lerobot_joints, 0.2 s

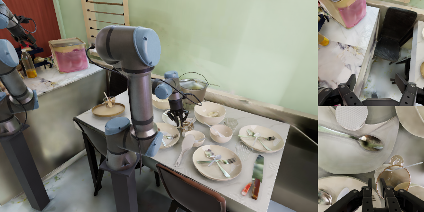R joints -95 -86 -139 -46 78 -3, 331 -602 63, 0 -22 -97, -2 -97 22, 22. L joints -45 -55 -111 -85 72 39, 376 449 418, 47 -1 -88, 2 -100 2, 88. Camera -670 -816 769, 82 28 -50, 33 -94 0
{"right_j1.pos": -94.6, "right_j2.pos": -86.0, "right_j3.pos": -139.1, "right_j4.pos": -45.5, "right_j5.pos": 78.0, "right_j6.pos": -3.0, "right_grip.pos": 25, "left_j1.pos": -45.3, "left_j2.pos": -54.5, "left_j3.pos": -110.9, "left_j4.pos": -84.7, "left_j5.pos": 72.0, "left_j6.pos": 39.5, "left_grip.pos": 100}

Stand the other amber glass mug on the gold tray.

{"right_j1.pos": -94.7, "right_j2.pos": -86.5, "right_j3.pos": -139.4, "right_j4.pos": -44.7, "right_j5.pos": 78.0, "right_j6.pos": -3.2, "right_grip.pos": 0, "left_j1.pos": -45.3, "left_j2.pos": -54.5, "left_j3.pos": -110.9, "left_j4.pos": -84.7, "left_j5.pos": 72.0, "left_j6.pos": 39.5, "left_grip.pos": 100}
